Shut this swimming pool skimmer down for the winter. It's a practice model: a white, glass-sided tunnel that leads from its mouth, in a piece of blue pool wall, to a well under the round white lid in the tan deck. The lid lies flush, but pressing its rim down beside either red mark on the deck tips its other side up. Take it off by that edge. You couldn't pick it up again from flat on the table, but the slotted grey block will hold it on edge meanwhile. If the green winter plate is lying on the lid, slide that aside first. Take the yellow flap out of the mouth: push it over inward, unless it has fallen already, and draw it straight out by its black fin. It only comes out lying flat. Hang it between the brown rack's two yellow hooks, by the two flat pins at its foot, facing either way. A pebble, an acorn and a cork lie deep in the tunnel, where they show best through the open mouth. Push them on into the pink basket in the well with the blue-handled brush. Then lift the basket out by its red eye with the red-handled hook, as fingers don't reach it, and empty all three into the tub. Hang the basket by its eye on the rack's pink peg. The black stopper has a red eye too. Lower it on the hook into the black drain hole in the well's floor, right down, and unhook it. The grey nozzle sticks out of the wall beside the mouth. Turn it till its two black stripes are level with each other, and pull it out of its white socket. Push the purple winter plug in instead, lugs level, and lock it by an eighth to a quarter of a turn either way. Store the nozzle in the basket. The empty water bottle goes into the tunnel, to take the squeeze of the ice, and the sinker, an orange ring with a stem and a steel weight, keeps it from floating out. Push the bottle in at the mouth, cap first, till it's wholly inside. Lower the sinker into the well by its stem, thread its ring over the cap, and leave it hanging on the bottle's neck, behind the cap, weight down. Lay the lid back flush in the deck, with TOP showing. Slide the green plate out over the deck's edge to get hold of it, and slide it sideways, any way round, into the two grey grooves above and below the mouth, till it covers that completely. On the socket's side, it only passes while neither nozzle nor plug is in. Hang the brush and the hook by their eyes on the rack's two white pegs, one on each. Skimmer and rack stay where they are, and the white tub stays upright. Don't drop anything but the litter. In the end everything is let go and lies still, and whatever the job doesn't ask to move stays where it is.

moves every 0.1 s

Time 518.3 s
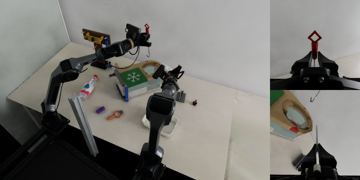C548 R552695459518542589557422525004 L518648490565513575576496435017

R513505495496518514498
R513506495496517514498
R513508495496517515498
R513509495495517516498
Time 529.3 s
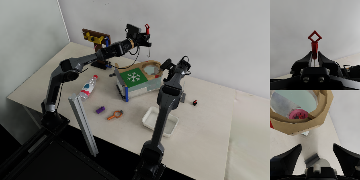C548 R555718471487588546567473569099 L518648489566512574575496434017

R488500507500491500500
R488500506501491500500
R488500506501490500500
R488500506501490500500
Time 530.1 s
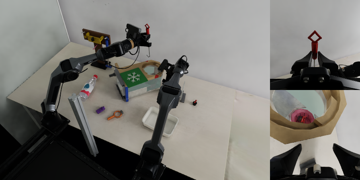C548 R552721474483588544555471578099 L518648489566512574575496434017

R493496501
R493496501
R493496500
R493496500
R494496500
R494496500
R493496500
R493496500
R493496500
R494496500
R494496500
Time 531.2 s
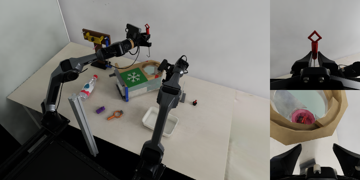C548 R551721474483588544554471579099 L518648489566512574575496434017

R495496500
R495496501
R495496501
R496496501
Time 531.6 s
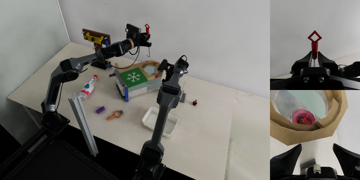C548 R551721474482588544554472579099 L518648489566512574575496434017

R497496501
R497497501
R497497501
R497497500
R497497500
R497497501
R497498501
R497497500
R498497500
R498497500
R497497500
R497498501 L498497506500506499490
R497497501 L495494512500512498490
R497497500 L493495514501514497490
R497497500 L490495514503513495490
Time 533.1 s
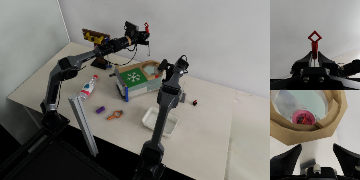C548 R551721474482588544554472579099 L517648493574512566567494426017

R497497500 L492496508504510494490
R497497501 L494498504505507493490
R497498501 L496500499504506493490
R498498500 L497498496504502494490
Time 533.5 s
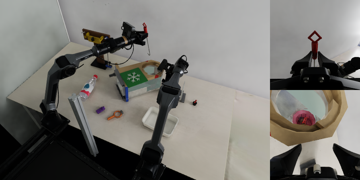C548 R551721474482588544554472579099 L516650495580505560560493420017

R498498500 L498498494504499493490
R498498500 L498499492505495492490
R499497500 L499501490505491490490
R499498500 L501503485505487491490
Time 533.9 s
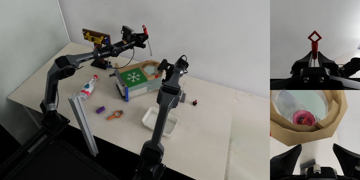C548 R551721474482588544554472579099 L517651493578497562562492422017

R498498500 L502504481503485493490
R498498501 L503502476502481495490
R498498500 L503503473501479496490
R498498500 L502505470499476499490
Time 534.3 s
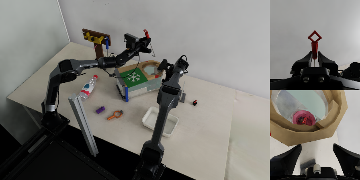C548 R551721474482588544554472579099 L519651484564489576575489435017

R498498500 L501504468497476500490
R499498500 L499505467495476501490
R499498500 L497509466494476502490
R499498500 L500524479492482502490
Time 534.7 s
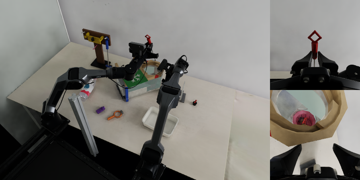C548 R551721474481588544554472579099 L520652472542492590589487457017

R498498500 L503537492492489501490
R498498500 L505537500493494500490
R499498500 L505538506494496500490
L506538507494498498490
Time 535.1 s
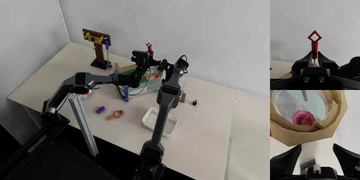C548 R551721474481588544554472579099 L521665471535499594593485465017

R499498500 L506533506494499498490
L506534507495499498490
R500498500 L505533507496499499490
R500498500 L503525506497499498490
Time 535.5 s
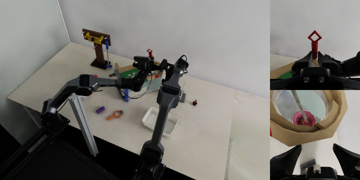C548 R551721474481588544554472580099 L523676473534504594593482468017

L501521504
L500519503
L500518502
L500514502
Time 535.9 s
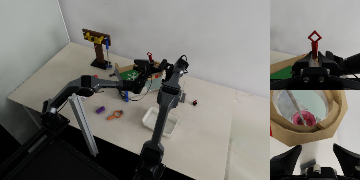C548 R550721474481588544554472580099 L523682473533506594593479469017

L500511502
L500510502
L499510502
L499511502
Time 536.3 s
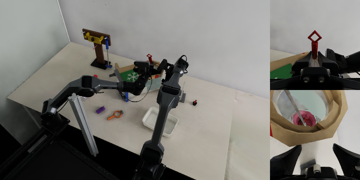C548 R550721474481588544554472580099 L524685473533506594593479469017

L499511502
L500510502
L500507502
L499505501
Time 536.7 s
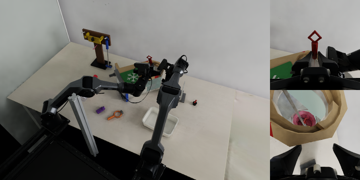C548 R550721474481588544554472580099 L524687473533506594593479469017

L499502501
L499501501
hold
hold
hold
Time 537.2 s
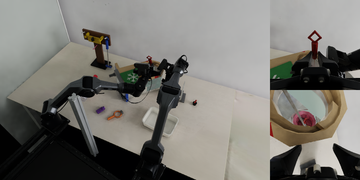C548 R550721474481588544554472580099 L524688473533506594593480469017

hold
hold
hold
hold
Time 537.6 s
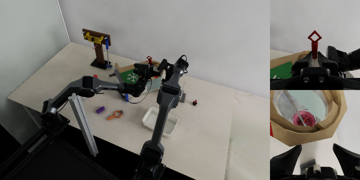C548 R550721474481588544554472580099 L523688473533505594593480468017

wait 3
L497500501
L494500503
L492499503501500500490
L491494503
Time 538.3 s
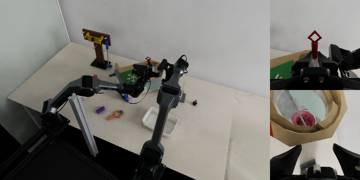C548 R550721474481588544554472580099 L522690474533506594593482469017

L491492502
L492492502502500498490
L493491502
L493490502
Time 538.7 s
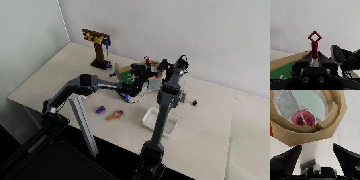C548 R550721474481588544554472580099 L519689475533504594593482468017

L494490502
L496491501
L498493500
L499494500
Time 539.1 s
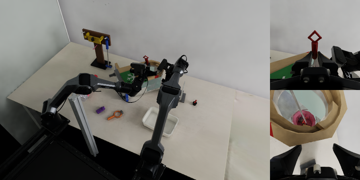C548 R550721474481588544554472580099 L518689475533504594593482468017

L499494500
L499494500
L499494500
L499494499
L499494500
L499494500
L499495499
L499495499
L499496500
L499496500
L499496500
L499496500
L499495499
L500496499
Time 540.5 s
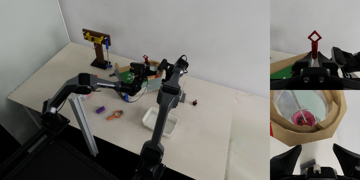C548 R550721474481588544554472580099 L518688475533503594593481468017

L500497500
hold
hold
L500493499
L501488499
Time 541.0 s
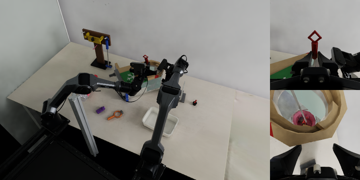C548 R550721474481588544554472580099 L518687475533503594593481468017

L501483499
L501479499
L501475499
L501472499
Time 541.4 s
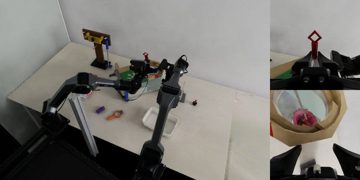C548 R550721474481588544554472580099 L518682476532503595593482469017

L501470498
L502470498
L502479498
L502488498
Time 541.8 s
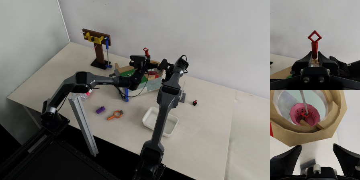C548 R550721474481588544554472580099 L518674476532502595593482469017

L503494498
L503496498
L503496498
L503496498
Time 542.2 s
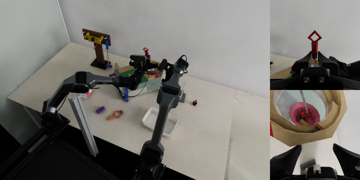C548 R550721474481588544554472580099 L518674476532503595593482469017

L503496498
L503496499
L503496498
L503496498
L503496498
L503496498
L503496498
L503496499
L502496499
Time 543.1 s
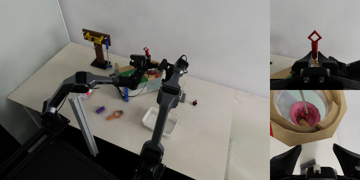C548 R550720474481588544554472580099 L518674475532503595593482469017

L501497499
hold
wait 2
R507496494503507497496 L499493498500501500490
R515491488505515494500 L498487497500502501490
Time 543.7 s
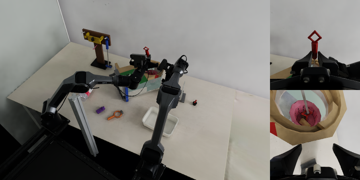C548 R551719473483587545556470578097 L518672475533503594593481468017

R521490484507520491492 L498482496502503501490
R525491482508522489494 L499481496503503502490
R526493479508522489492 L500482495503504503490
R526494477509521490494 L502481495504504504490
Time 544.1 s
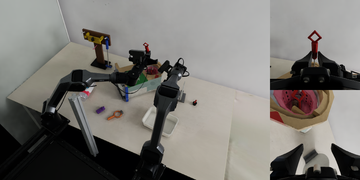C548 R557716466504584554568458560086 L518665474536501593592482464017

R527495474510521491492 L502477495505505504490
R528496473512521491494 L502473494506506503490
R529500470513520492490 L502464493507507503490
R530503469514519493493 L501459493508508503490
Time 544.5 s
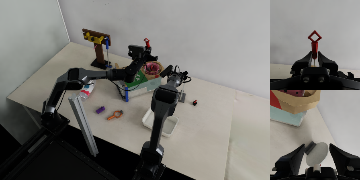C548 R564715457524576560575446538074 L518655472542498591590486458017

R524503478511513495500 L501470495506506503490
R520510478511510499492 L500470496506505503490
R517516475512509501492 L500467496506505503490
R515517477510507501500 L500472497505505503490
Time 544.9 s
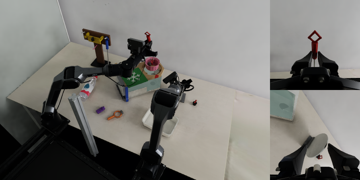C548 R570719449533568565577441522066 L519644470548493587587492451017

R514517479510505503492 L487478505503501503490
R509514485508502505492 L487490507
R507519483509500509500 L479494513500496502490
R505522483508499509500 L478498514500495503490
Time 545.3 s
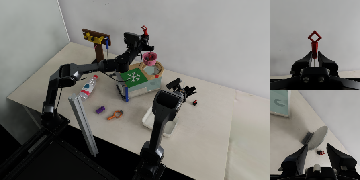C548 R574723443533564569581443513058 L513637472548492587587493452017

R508525481509498512493 L471503518499493503490
R511526480509497514493 L465504522498491503490
R510523481508497515500 L466506521498490502490
R511520483508496516500 L464507522498489502490
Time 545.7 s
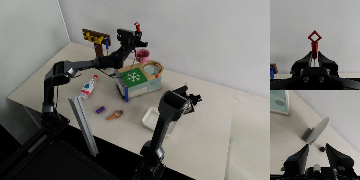C548 R579728437525560576588453509052 L503636478541494591591495459017

R513517484508495516500 L462509522497489502490
R513514486507495515500 L465510520497490502490
R514511487507494515500 L463511521497489501490
R516510488508494516500 L462512521497489501490
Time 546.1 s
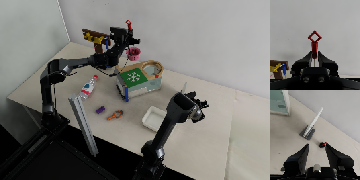C548 R585732432513557581593466509052 L491637484531496595595496469017

R514509488507494516500 L464512519497489501490
R514508487507494517500 L463513519497489500490
R515508486507494517500 L461514519497489500490
R514507486506494516500 L463514517497490500490
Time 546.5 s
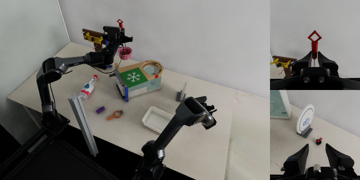C548 R593733429501551586597480511052 L479640490521499598598495479017

R514507484506494517500 L462515517497489501490
R514507483506493518500 L461516516497488501490
R512506483506494517500 L463516515497489501490
R505506488503496513500 L462518514496489501490
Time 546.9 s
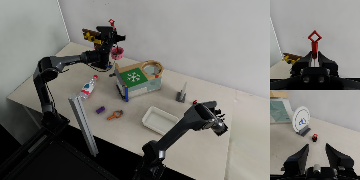C548 R600733425490544589599494515052 L467643495510502600599496490017

R498505493502497508500 L460519514496489501490
R494505496501498505500 L463519512496489501490
R494505497500498504500 L462520512496489500490
R495505496500498503500 L460522512496488500490
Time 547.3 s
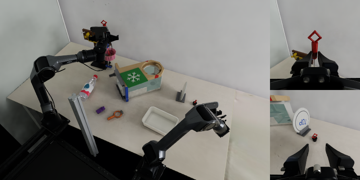C548 R600733424488543590599497515052 L455647499499505600600496501017

R495506496500498503500 L463521511496489500490
R496505497500499503500 L462522511496489501490
R496505497500499503500 L461523511496489501490
R496505496500499503500 L463521510497489501490
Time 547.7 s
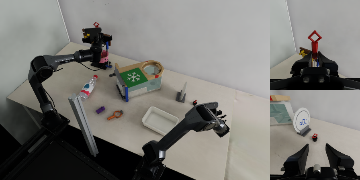C548 R600733424487543590599497516052 L443653503488509599599496512017

R496505496500499503500 L462522510496489501490
R496505497500499503500 L461523510496488500490
R496505497500499503500 L463522509496489500490
R496505496500499503500 L462524508496489500490
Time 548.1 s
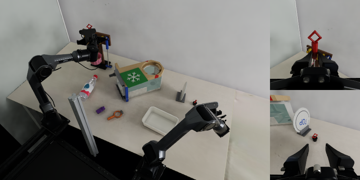C548 R600733424487543590599497516052 L431659506477513596597497523017

R496505496500499503500 L461525508496488501490
R496505497500499503500 L464524508497489501490
R496505497500499503500 L463526508496489501490
R496505497500499503500 L463529508495488500490
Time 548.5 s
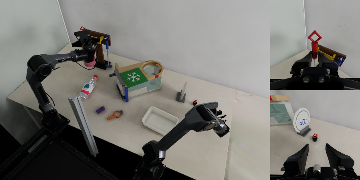C548 R600733424487543590599497516052 L419664509467516593594497534017

R496505497500499503500 L466529507495489501490
R496505497500499503500 L468535505494489500490
R497505497 L469541504493489500490
R497504497 L476534503494491500490
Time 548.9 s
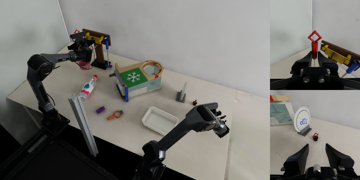C548 R599734424486542589599498516052 L409672510458522588590497544017

R499502498 L485530501495493501490
R499501499 L492528500497495502490
L495528500498497502490
L496528500498498502490
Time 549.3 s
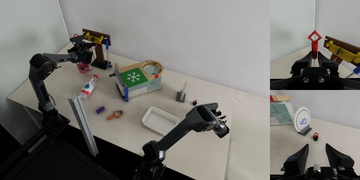C548 R599734424486542589599498516052 L407679510455525586588497547017

L496526500499498503490
L497525501499499503490
L497525501499499503490
L497525500499499503490
